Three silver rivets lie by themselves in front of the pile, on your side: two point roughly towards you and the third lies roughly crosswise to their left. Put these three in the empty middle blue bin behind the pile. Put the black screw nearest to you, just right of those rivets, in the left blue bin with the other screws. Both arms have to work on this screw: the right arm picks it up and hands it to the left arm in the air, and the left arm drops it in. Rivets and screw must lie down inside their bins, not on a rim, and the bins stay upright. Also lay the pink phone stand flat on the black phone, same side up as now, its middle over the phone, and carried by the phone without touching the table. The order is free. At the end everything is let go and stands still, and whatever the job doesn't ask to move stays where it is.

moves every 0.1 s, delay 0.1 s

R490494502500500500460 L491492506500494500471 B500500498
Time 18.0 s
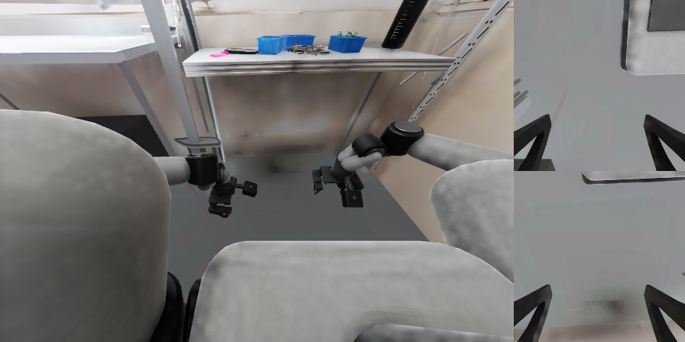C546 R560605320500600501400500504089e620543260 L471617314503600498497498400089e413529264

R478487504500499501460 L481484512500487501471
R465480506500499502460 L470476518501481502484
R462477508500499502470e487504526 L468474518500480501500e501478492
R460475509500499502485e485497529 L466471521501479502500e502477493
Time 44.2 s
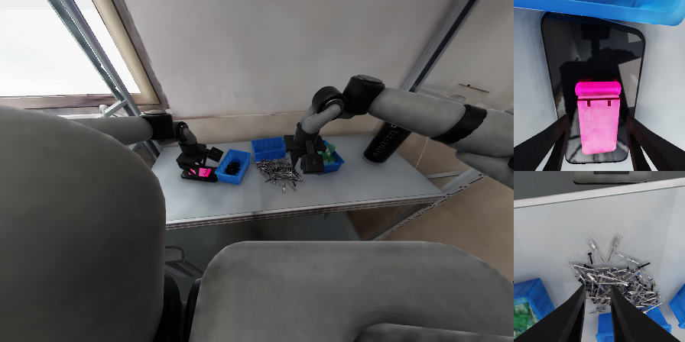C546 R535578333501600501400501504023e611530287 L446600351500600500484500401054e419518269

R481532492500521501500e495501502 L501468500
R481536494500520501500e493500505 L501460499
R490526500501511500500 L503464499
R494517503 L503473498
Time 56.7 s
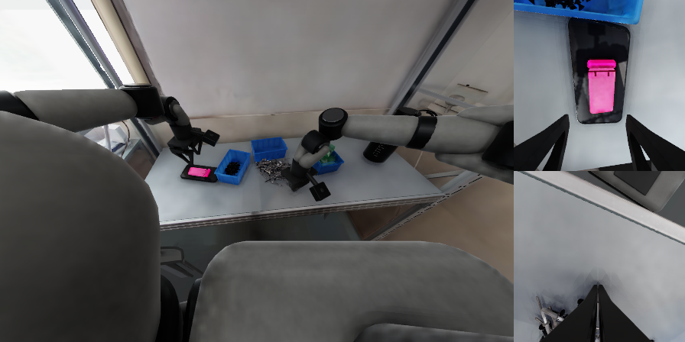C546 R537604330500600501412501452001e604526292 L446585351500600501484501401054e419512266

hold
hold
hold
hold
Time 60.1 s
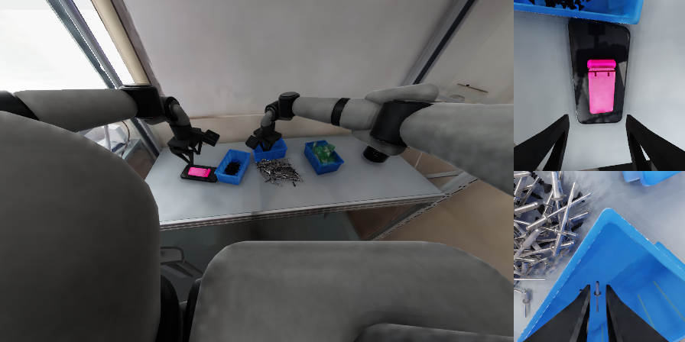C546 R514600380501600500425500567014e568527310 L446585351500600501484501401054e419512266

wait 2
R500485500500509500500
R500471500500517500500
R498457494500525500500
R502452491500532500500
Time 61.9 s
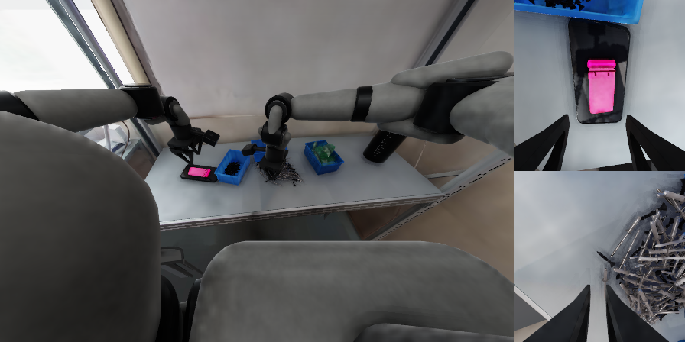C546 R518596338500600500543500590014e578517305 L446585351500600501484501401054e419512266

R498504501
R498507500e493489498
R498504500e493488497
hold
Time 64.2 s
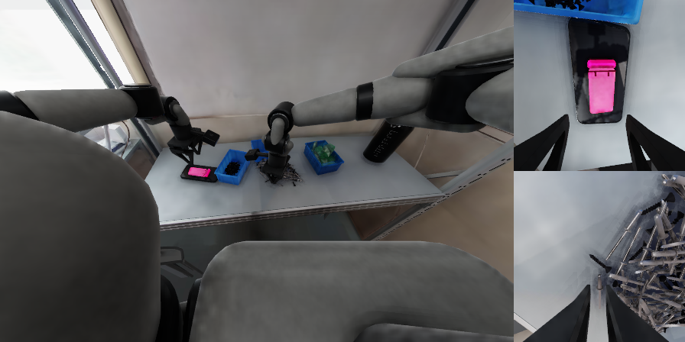C546 R519601338499600501542499591014e575511303 L446585351500600501484501401054e419512266

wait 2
R502502499500499500500
R502505498
R502506498
R500506499
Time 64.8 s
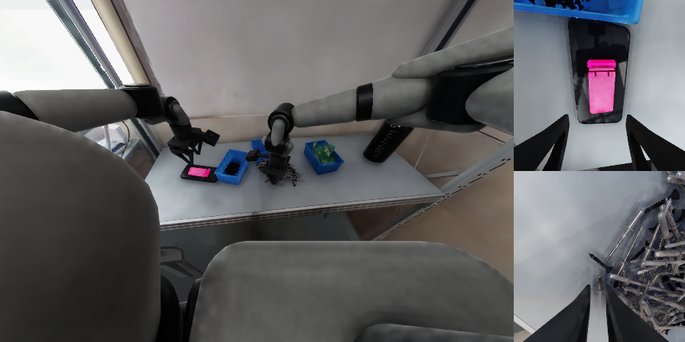C546 R519602338499600501541500591014e575511303 L446585351500600501484501401054e419512266

R500504500500499500495e496497500
R501502501500499500495e496496499
R500500501501500499494
R500499501501500499495
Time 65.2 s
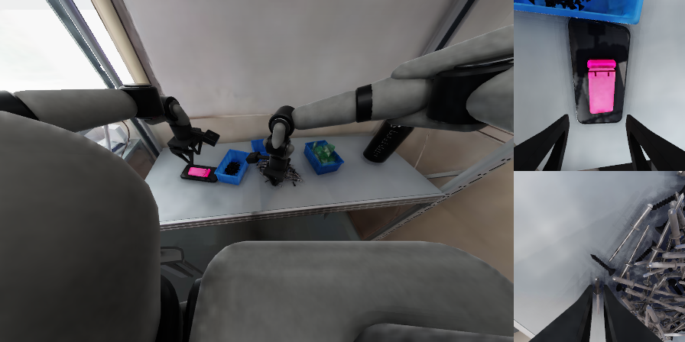C546 R520604338499600500541500591009e575511303 L446585351500600501484501401054e419512266

R499500500500500500495
R500500500500500500495
R500499501500500500495
R500499501501500500495
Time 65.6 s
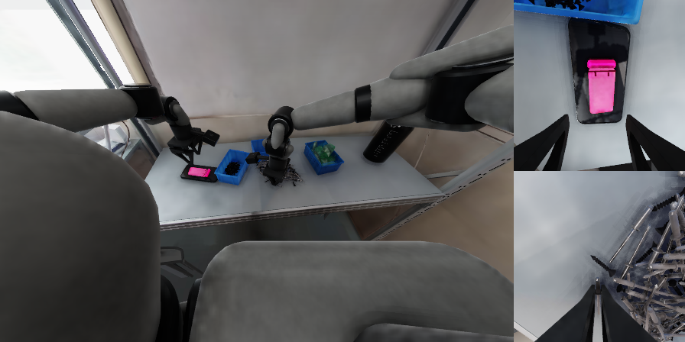C546 R520604338499600500541500591006e575511303 L446585351500600501484501401054e419512266

R500499500500500500506
hold
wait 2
R500485500
R500471500
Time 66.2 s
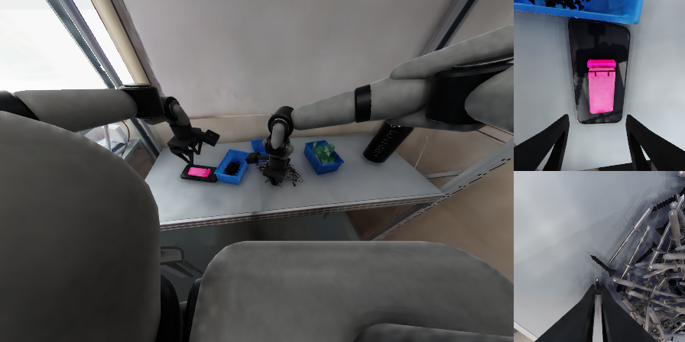C546 R520604337500600500541500591006e575510302 L446585351500600501484501401054e419512266

R498460508500494500500
R496456517501490500500
R496470529501478500500
R494483536500467500500
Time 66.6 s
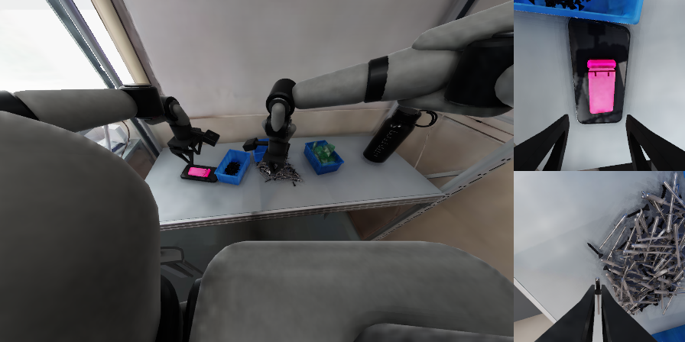C546 R518590343499600501529500596006e574504300 L446585351500600501484501401054e419512266

R491489540500463499500
R492491541500464498500
R489490543501464499500
R491493542500464499500
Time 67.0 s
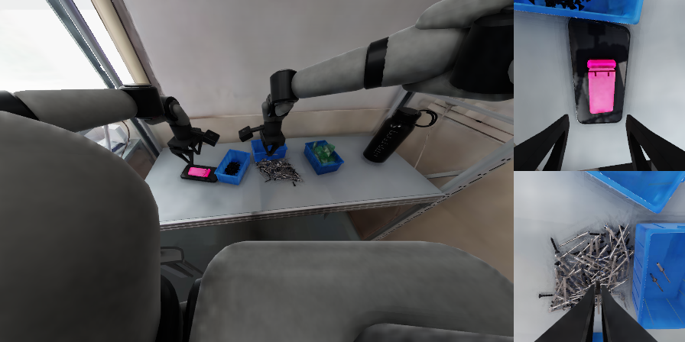C546 R515584360499600501477499597006e569500299 L446585351500600501484501401054e419512266

R491496541499464499500
R490498539499465500500
R490512528499474500500e485532518
R492528518499484500500e486533516
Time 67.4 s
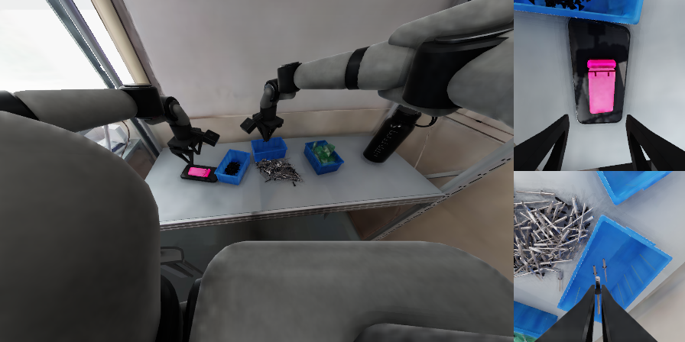C546 R513582378500600503433498574006e563507304 L446585351500600501484501401054e419512266

R495540504497492500500
R497539499
R498530499
R498523499
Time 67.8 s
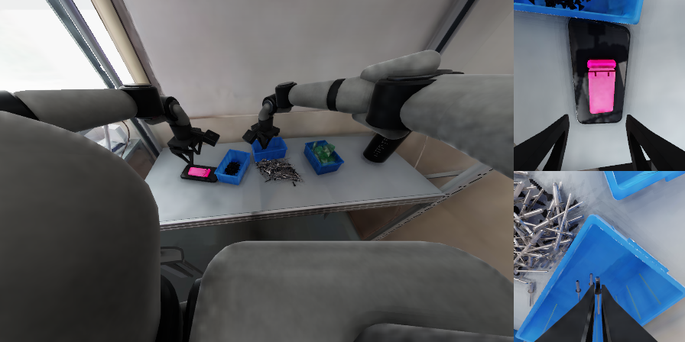C546 R511596381500600500426500567006e559518308 L446585351500600501484501401054e419512266

R499513499500500500514
R499505500500500500506
hold
hold
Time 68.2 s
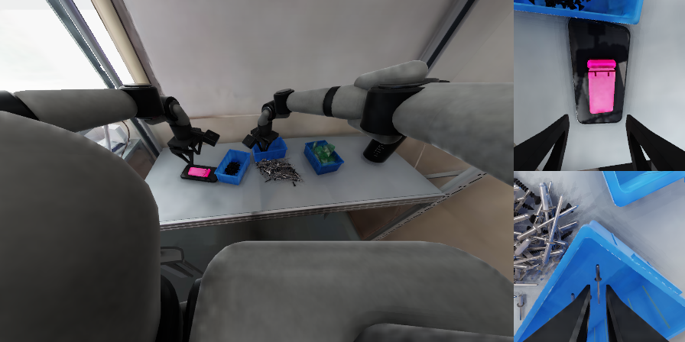C546 R511600381500600500425500567014e559520309 L446585351500600501484501401054e419512266

hold
hold
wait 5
R500483500500494500500
R501467500501488500500
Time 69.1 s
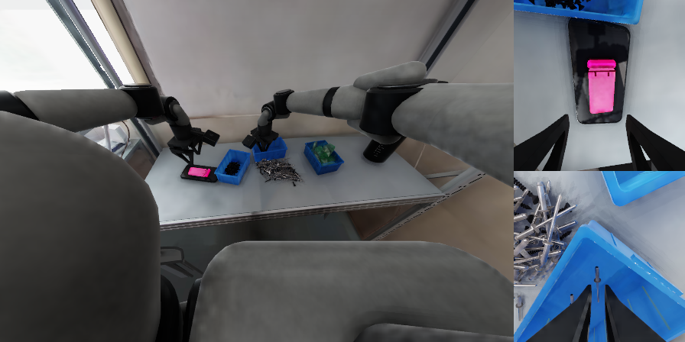C546 R511600380500600500424500565012e559519309 L446585351500600501484501401054e419512266

R507454492501481500511
R514448486501477500511
R524470469500478500507
R531490458500480500500
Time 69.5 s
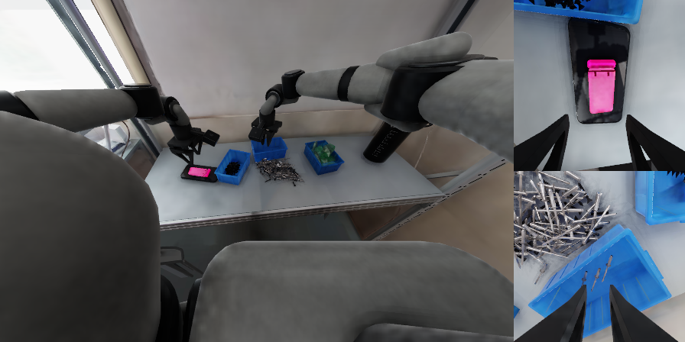C546 R513585375500600500409500541022e565512306 L446585351500600501484501401054e419512266

R536502451500480500500
R537503453500481500500e547485476
R536500454501481500500e544488474
R534500454501481501500
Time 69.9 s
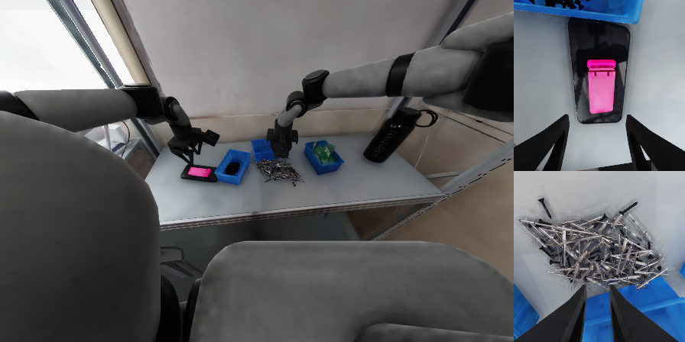C546 R526587354501600500401501511022e582505297 L446585351500600501484501401054e419512266

R534503455501480500500
R533506456500480500500
R520513473500489500500
R510521489
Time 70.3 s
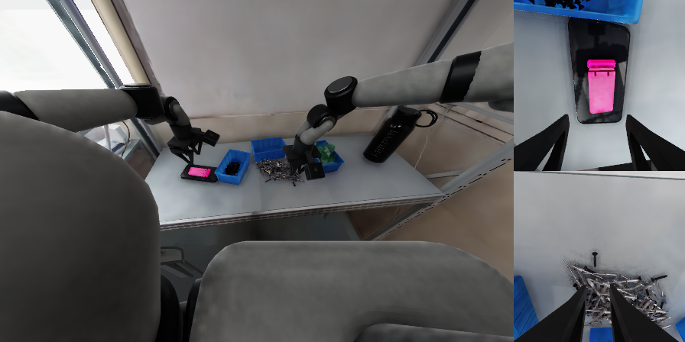C546 R538590337500600500401501483022e594502288 L446585351500600501484501401054e419512266

R502518498e507512503
R499514496e506511503
R499509499
R499506503
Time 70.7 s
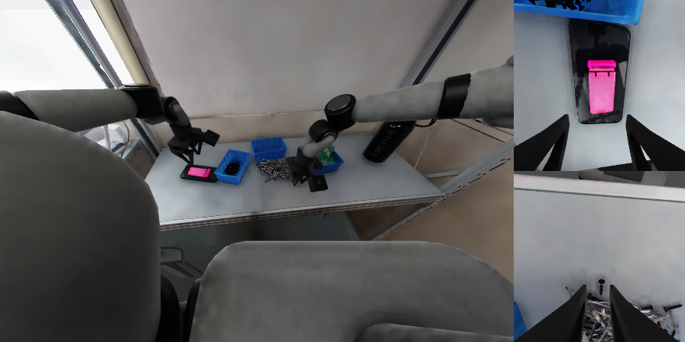C546 R540598334500600499402500482022e596505288 L446585351500600501484501401054e419512266

R499502503
R499499502
R499497502
R499497502
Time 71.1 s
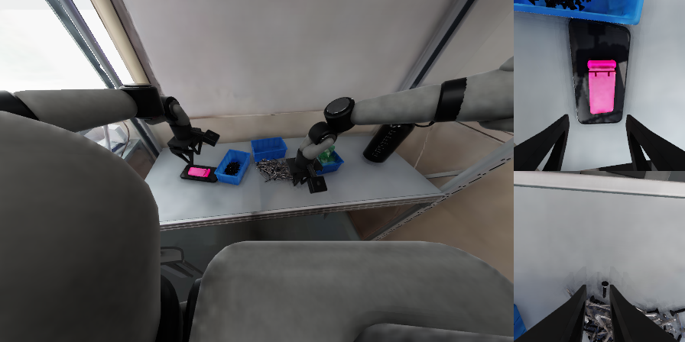C546 R540599335501600500402501482022e596506289 L446585351500600501484501401054e419512266

R499497502
R498497502
R498498501
R499498500
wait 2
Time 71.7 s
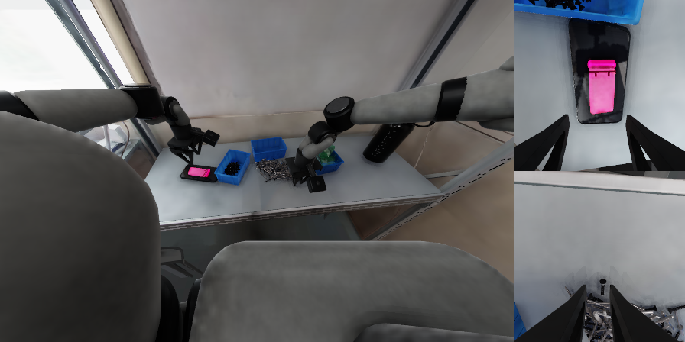C546 R540599335501600500402501482022e596506289 L446585351500600501484501401054e419512266

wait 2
R497503502500501500500
R494507503500502500500
R496509501
R500510500
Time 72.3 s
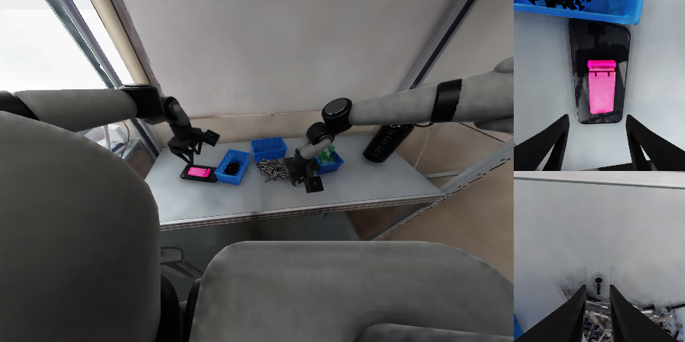C546 R538600335500600501401500484022e596507289 L446585351500600501484501401054e419512266

R502509500
R502510500
R502507500
R502504500
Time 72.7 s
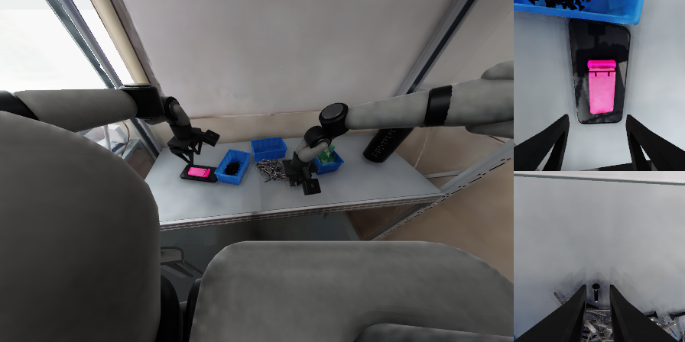C546 R538603336500600501401501484022e596509291 L446585351500600501484501401054e419512266

R502502500
R501502500
R501502499
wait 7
R502499499500498500500
R503500498500497500500
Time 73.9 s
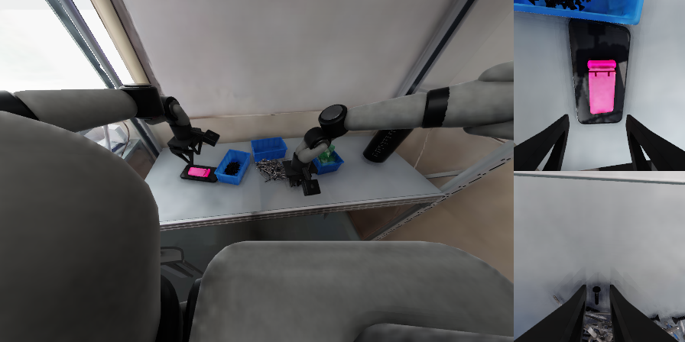C546 R538604336501600501401501484022e596509291 L446585351500600501484501401054e419512266

R502499497499497500495
R500499497499498500495
R500499498500499500492
R500499499500500500492
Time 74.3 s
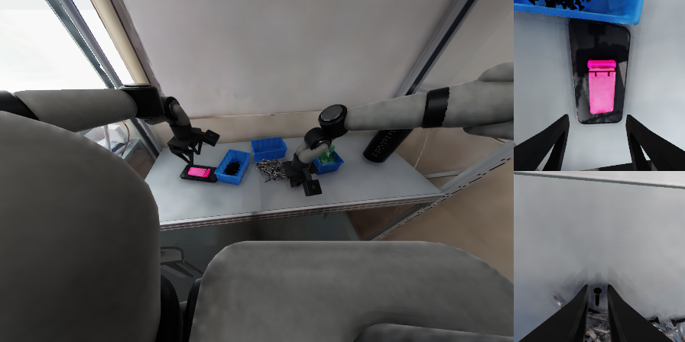C546 R538604336501600501402501481017e596509291 L446585351500600501484501401054e419512266

R500499499499500500493
R500499499499500500495
R500499499500499500495
R500499499500500500495
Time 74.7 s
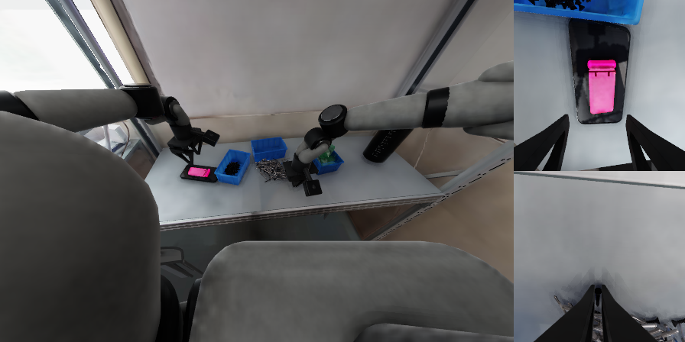C546 R539604336501600501402501481006e596509291 L446585351500600501484501401054e419512266

R500499499500500500495
R500499500500500500495
R500499500500500500506
hold
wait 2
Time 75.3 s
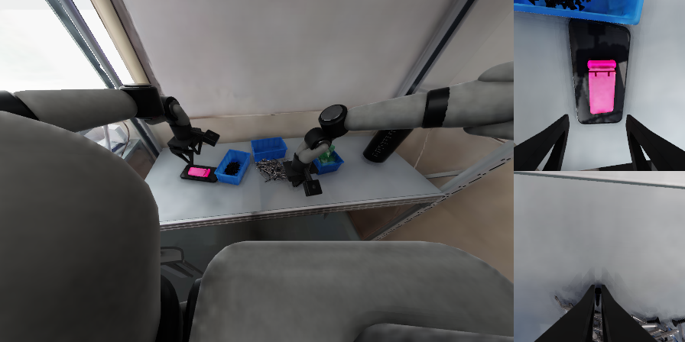C546 R539604336501600501402501481006e596509291 L446585351500600501484501401054e419512266

R500485500 L514496498505508493495
R499471500 L527492496511517486495
R493466499500501511500 L535489493516522481490
R485466499499503523500 L536491491517524479490
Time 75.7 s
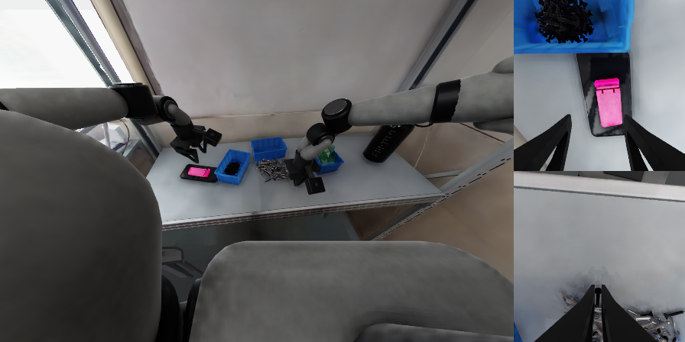C546 R538598334498600499402497481006e597507288 L454581351514598511468515406048e418510262

R483473496497505531500 L539491490517525479490
R482480495497506534500 L540490491517525478490
R481483493496506535500e528522484 L542489491518526478490
R481482494496506536500e524525487 L540491491517526479490
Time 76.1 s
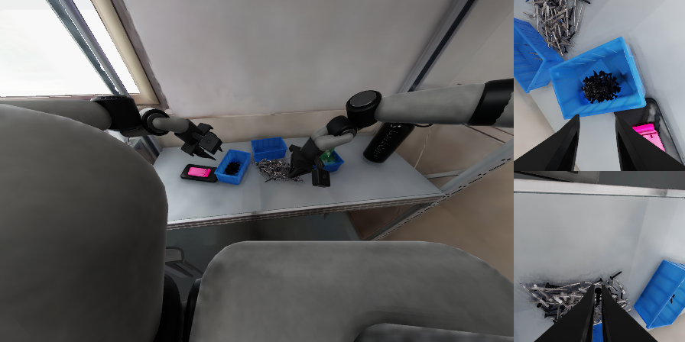C546 R529586332454589497412454487006e606508281 L472576347551583523447551432031e417510258

R481483494496506536500 L538492492517525479490
R481483495496506535500 L543491491517526478491
R481482497497505533500 L544491490516527477495
R482482498498505531500 L543491491516527477500
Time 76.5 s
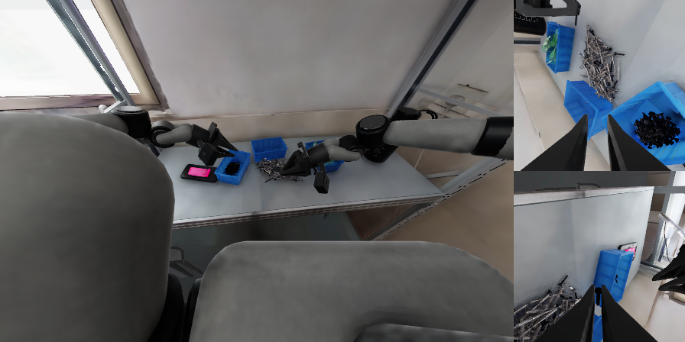C546 R520579329416554497446416497006e613518277 L488570343580557517448581471018e416518264

R490491498498503517500e509524498 L541499489513521482500
R497498500500502504500e507516497 L540505487509516486500
R501502502 L534511486504509492500
L529513488500503496500
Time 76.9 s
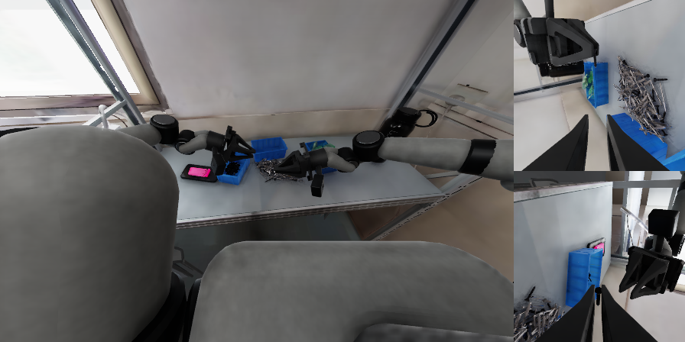C546 R517575328406534499466406500006e616526277 L503570340593537502463593499017e417532274

R500500502 L519510492
R500500503 L511507495
R500499502e504509499 L509504496
R500499502e504511498 L510506495
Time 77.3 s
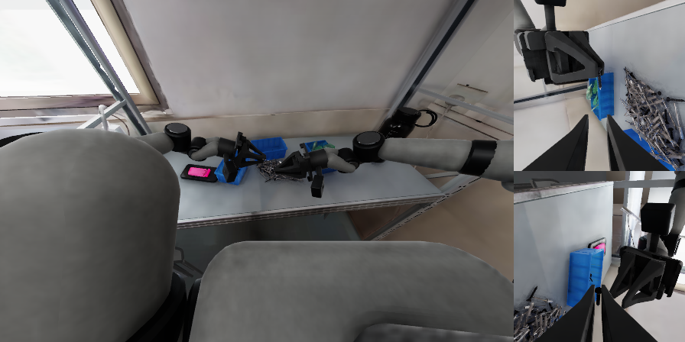C546 R517575328406535500465406499006e616526276 L510572337594534501466594500017e418536275

R501502498 L507506496
R501502498 L503504498
L501503500
L501503500
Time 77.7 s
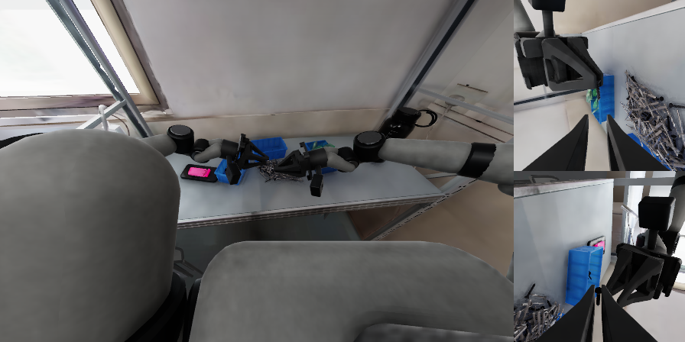C546 R516575329406535501465406499006e617528276 L512573336594534500466594500017e418537275

L501503500
L501503500
hold
hold
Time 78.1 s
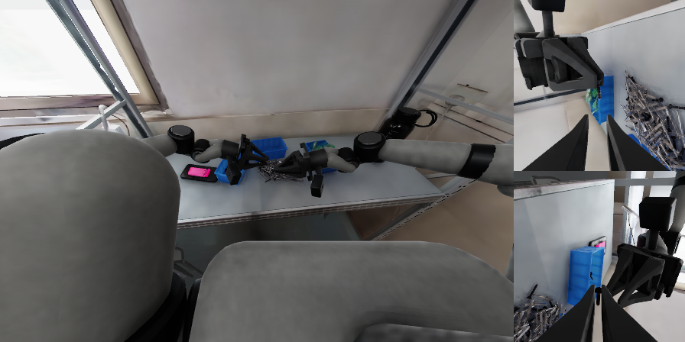C546 R517575329406535501465406499006e617528276 L512573336594534500466594500017e418537275

hold
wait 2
L506502497
L512504496
L514504493
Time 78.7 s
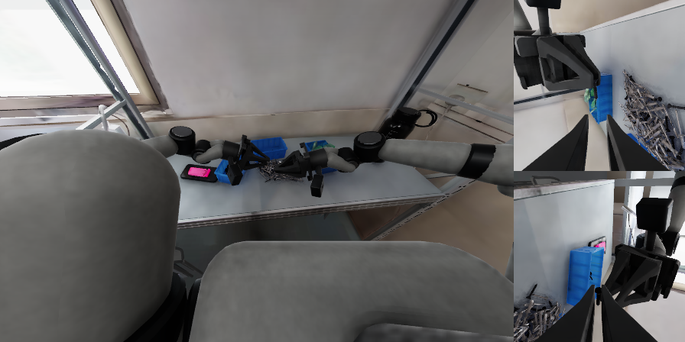C546 R517575329406535501465406499006e617528276 L513574336594535501465594499017e418538276

L513502494
L510502495
L509501495
L506500497
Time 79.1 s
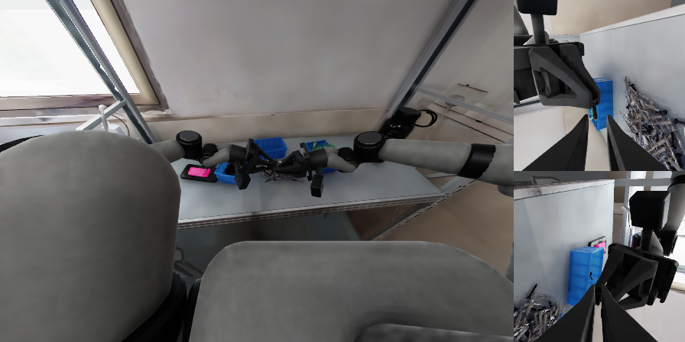C546 R517575329406535501465406499006e617528276 L518576334594534501466594499017e419539276

L503499498
hold
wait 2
L500499499500501500495
L500499499500501500495
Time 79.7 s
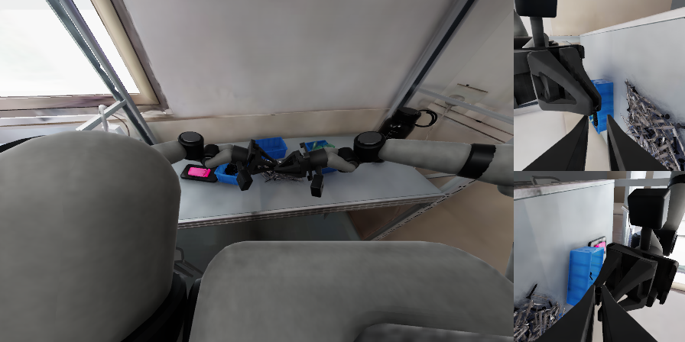C546 R517575329406535501465406499006e617528276 L519576334594534500466594499016e419540276

L500499500500500500495
L500499500500500500495
L499500500500500500495
L499500500500500500495
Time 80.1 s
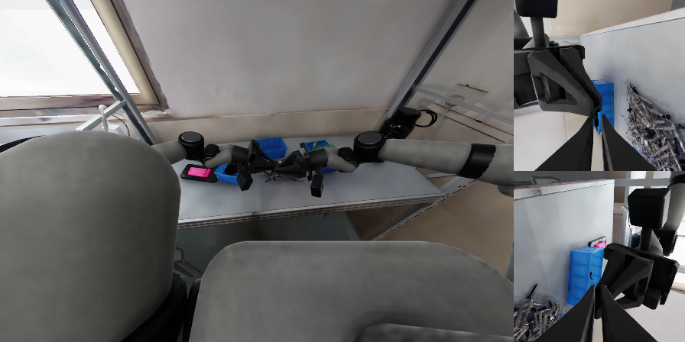C546 R517575329406535501465406499006e617528276 L519576334594534500466594499006e419540277

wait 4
L500499500500500500507
hold
hold
hold
R500500500500500501518
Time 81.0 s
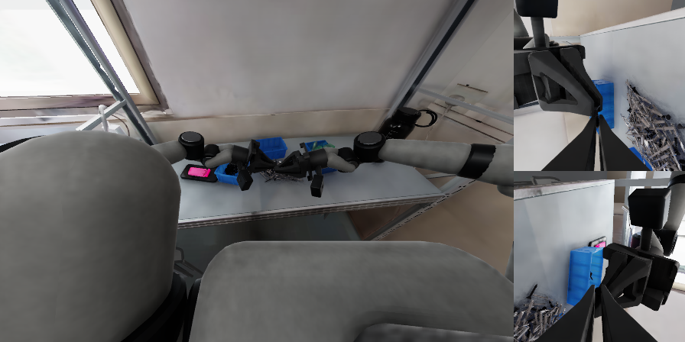C546 R517575328406535501465406499006e617528276 L519576334594534500466594499002e419540277

R500499500500500501518
R500500500499500500512
hold
hold
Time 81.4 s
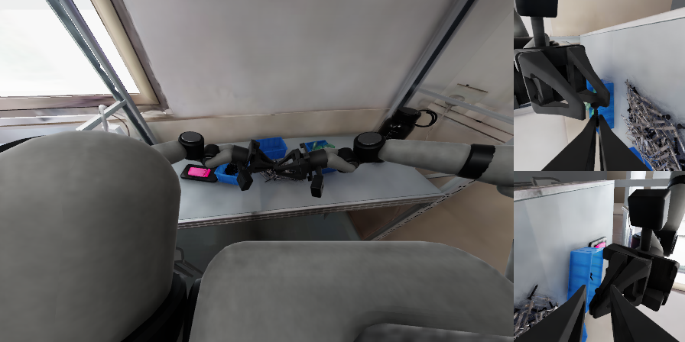C546 R517576328406535500465406500022e617528276 L519576334594534500466594500002e419540276

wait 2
R513495498500500498500 L488496503499499501500
R525491496500500496500 L476493507498497503500
R535490500501501481500 L469496510492487512500
R535488503501500468500 L469499512487479521500
